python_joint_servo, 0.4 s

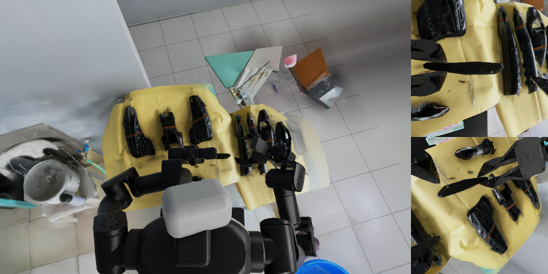R joints 4 -26 -3 -134 23 42 82, 399 -172 142, 35 63 -69, 92 -36 15, 92. L joints -36 25 -67 -125 -54 80 -86, 372 -11 89, 21 -35 -91, -98 -3 -22, 14. Camera 69 -32 1204, 34 1 -94, 1 -100 0
right.servo_j([0.078, -0.453, -0.050, -2.336, 0.407, 0.739, 1.432])
right.gripper.move(0.092)
left.servo_j([-0.628, 0.428, -1.163, -2.186, -0.951, 1.389, -1.510])
left.gripper.move(0.014)

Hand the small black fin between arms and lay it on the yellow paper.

right.servo_j([-0.092, -0.563, 0.303, -2.303, 0.558, 0.717, 1.465])
left.gripper.move(0.000)
